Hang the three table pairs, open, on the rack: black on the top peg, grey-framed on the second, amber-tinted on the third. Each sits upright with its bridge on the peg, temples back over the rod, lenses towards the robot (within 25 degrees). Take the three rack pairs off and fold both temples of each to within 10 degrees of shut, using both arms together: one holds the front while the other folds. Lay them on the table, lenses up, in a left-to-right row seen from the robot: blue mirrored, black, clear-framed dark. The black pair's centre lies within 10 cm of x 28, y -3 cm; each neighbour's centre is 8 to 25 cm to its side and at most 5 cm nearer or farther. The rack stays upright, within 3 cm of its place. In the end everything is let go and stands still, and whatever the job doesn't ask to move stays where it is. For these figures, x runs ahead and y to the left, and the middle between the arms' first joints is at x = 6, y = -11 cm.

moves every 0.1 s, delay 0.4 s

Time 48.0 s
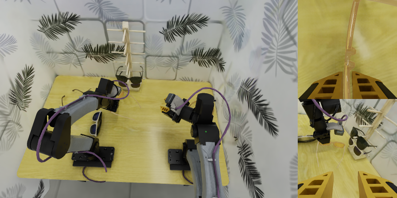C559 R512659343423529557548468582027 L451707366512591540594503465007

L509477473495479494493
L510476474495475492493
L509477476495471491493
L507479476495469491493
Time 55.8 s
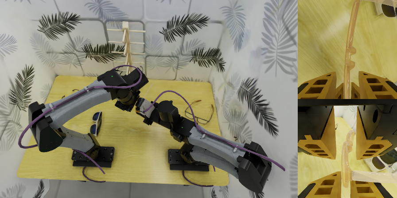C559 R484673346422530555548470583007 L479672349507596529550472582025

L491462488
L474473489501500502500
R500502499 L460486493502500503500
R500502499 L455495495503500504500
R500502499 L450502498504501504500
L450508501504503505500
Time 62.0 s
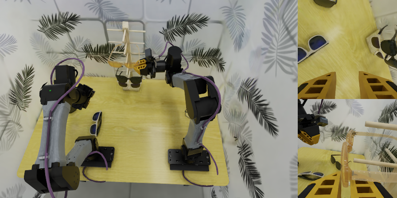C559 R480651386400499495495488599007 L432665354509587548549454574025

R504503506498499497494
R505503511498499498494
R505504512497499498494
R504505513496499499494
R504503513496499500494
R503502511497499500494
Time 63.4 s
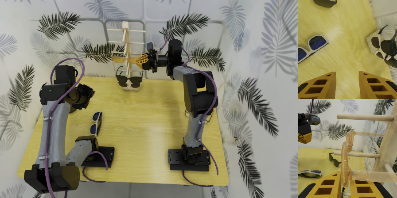C559 R482652395400501494494496600007 L432665354509587548549454574025

R498509494
R498507494
R498507494
R498507494
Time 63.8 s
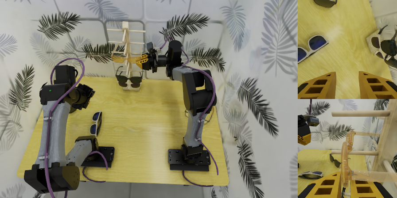C559 R482653396400500494494499600007 L432665354509587548549454574025

R498507494
R499506494
R499504496
R500501498
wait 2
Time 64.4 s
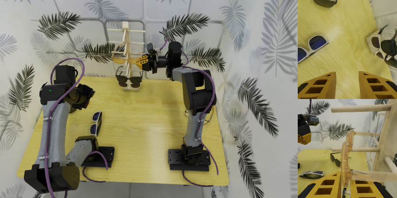C559 R482655396400500494494502600007 L432665354509587548549454574025

hold
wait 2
R500499499500500500514
R500499499500500500506
hold
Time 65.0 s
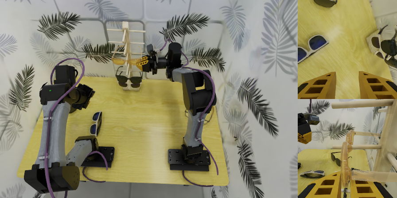C559 R482656395400500494494502600007 L432665354509587548549454574025

R500497500
R500497500
R500497500
R500497500
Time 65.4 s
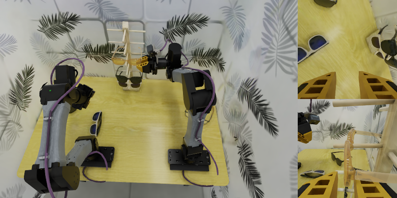C559 R482656395400500494494502600015 L432665354509587548549454574025

R500497501501500500510
R500497501500500500510
R500497500500500500506
R500497500
R500497500
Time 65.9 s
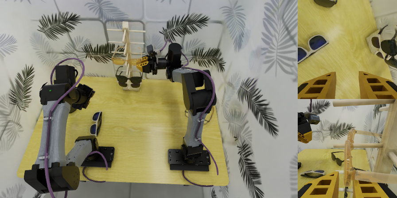C559 R482656395400500494494502600015 L432665354509587548549454574025

R500497500
R510498501500504500500
R520499502500508500500
R525500500500510500500 L514504500497501500500
R528502502500511500500 L529509500494502499500
R526503503500511500500 L538512501492502499500
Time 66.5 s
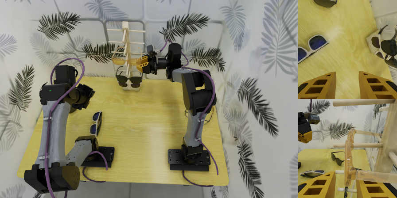C559 R482656395400500494494502600022 L432665354509587548549454574025

R527501502499512498500 L535514502492498499500
R531498500499514495500 L533516505491495500500
R533496499497516494500 L534514507493494500500
R535500497495516492500 L536513509494494500500
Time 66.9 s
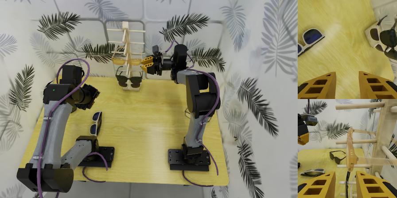C559 R489656394400500500500503600022 L440666353514588545554455571025

R536508496491516492500 L537511511496494499500
R537512497489517491500 L538509512496495498500
R537509496489516491500 L540505513497495497500
R537503496491516490500 L543504514497496497500
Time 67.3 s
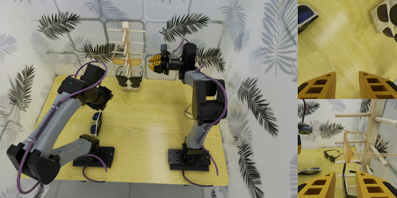C559 R499651394401503512512500599022 L454672351516593532557465574025

R536499495492515490500 L545505513497497497500
R536499494492515490500 L546506511497498496500
R536499493491515491500 L546507510496499496500
R537500493491514491500 L547507508495499495500
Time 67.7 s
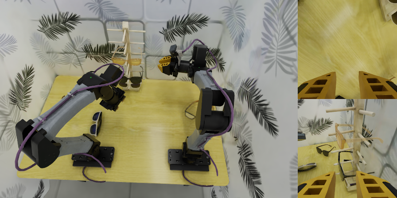C559 R510651392405512528529506596022 L466677352516596522557473577025

R537498492492514491500 L549508507494500495500
R537497492492514491500 L550509505493500495500
R536497491492514491500 L551509504492501495500
R536496491492514491500 L551510503492501494500
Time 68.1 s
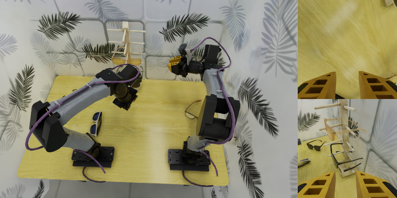C559 R522649391412522541544508589022 L479681354516597516558477578025

R537496491492514491500 L551511502491501494500
R537496491492513491500 L550511501491501495500
R537496490492513491505 L551512501490501495500
R537496490492513491505 L551512500490502495500
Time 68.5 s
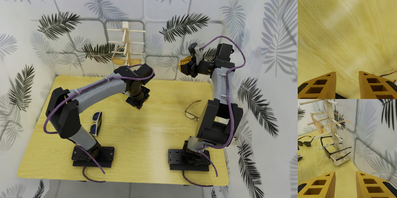C559 R534647389421532553558509581022 L493684355518598509559481578025

R536497490492513491500 L549513499489502496500
R537496490492514491500 L549514498489502496505
R537496490492514492500 L548515496489502497505
R538496490492514492500 L545516494488502498500
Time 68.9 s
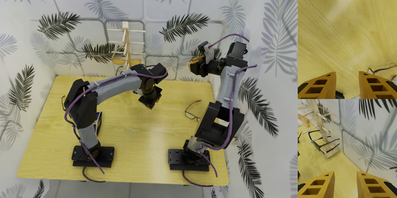C559 R546645388433542561570507571025 L507688357521598502560486578025

R538496490492514492500 L544517493487503499500
R538498491492514492500 L541518492486503500500
R537500493492513493500 L536518491486503501500
R528503495493510495500 L523516489488502502500
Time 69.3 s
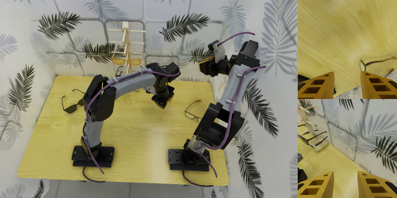C559 R557642385447551568580504560026 L523691359526596495562487577030

R519506499494506498500 L517515488488501503500
R511509501495503500500 L514514488489501503500
R509508503496502501500 L516514490490501503500
R508507503497501500500 L513516489490501503500
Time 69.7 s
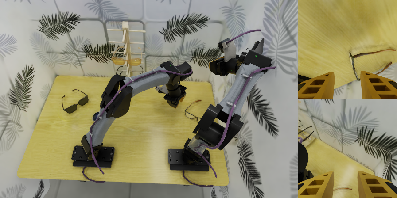C559 R569638382463558572588498547026 L540695360530594487564490576030

R508506504497501500500 L509515489490501504500
R508506504 L506515489491501504500
R507505503 L505514490491501504500
R504503501 L504514489491501504500
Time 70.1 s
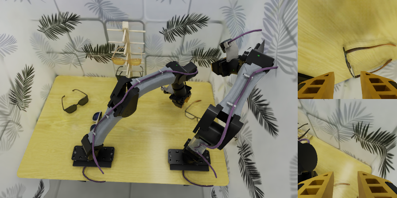C559 R570639381464560571589499546026 L545696360531593483565492576030

L504514490491501504500
L503515489492501504500
L500515489492501504500
L498514489493501504500
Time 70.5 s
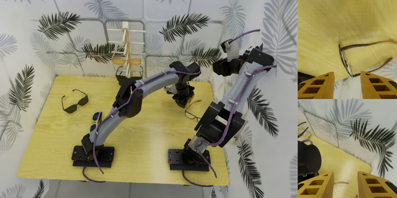C559 R572641382465562570589500545026 L549697361532593480566494575030

L497513490493500504500
L498512491494500504500
L498513491494500504500
L498513492494500504500
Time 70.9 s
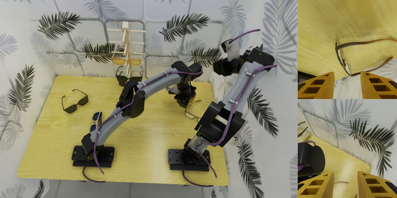C559 R572640382465562570589500545026 L551697360532592478566495575030

L497512492495500503500
L498507494496500502500
L499502497
L499501498
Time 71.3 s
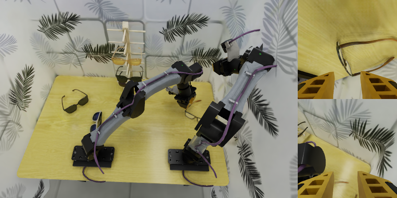C559 R572640382465562570589500545026 L551698360531592477566497575030

L499502499
hold
hold
hold
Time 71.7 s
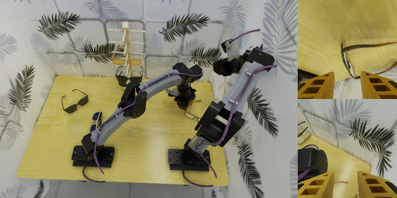C559 R572640382465562570589500545026 L550700358529592473566501575030

hold
hold
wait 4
L501499501
L501499501
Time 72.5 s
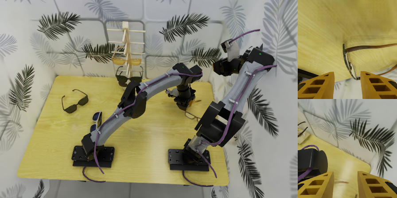C559 R572640382465562570589500545026 L550701357528592472566502575030

L501499501
L502498502
L502498502
L502497502
L505508496
L507516492
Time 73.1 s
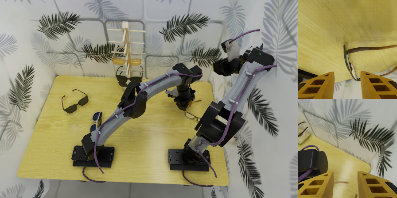C559 R572640382465562570589500545026 L550701357528592472566503575030

L507517491
L509509493501500497500
L512503498503500495500
L509505500502499496500
L507500500502499497500
L506498500502499497500
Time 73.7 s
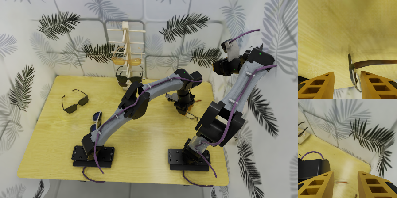C559 R572640382465562570589500545026 L551709354526592470567505574030

L505499499
L504501498
L505500499
L504501499
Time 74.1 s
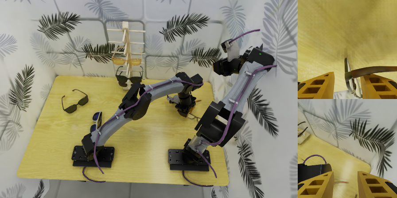C559 R572640382465562570589500545026 L552712353528592471566503575030

L503503499
L501503499
hold
hold
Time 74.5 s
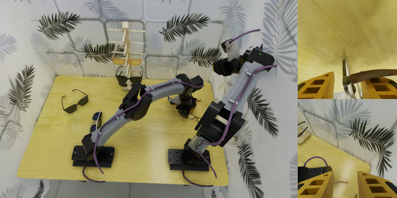C559 R572640382465562570589500545026 L554714353529592472566502575030

hold
hold
L500498500
L500497500
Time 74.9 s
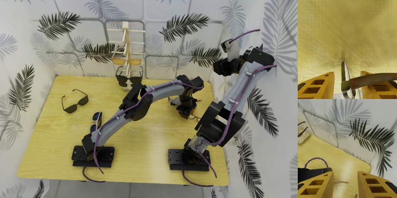C559 R572640382465562570589500545026 L554715352529591472566502575030

L500497501
L500497501
L500497501
L500497501
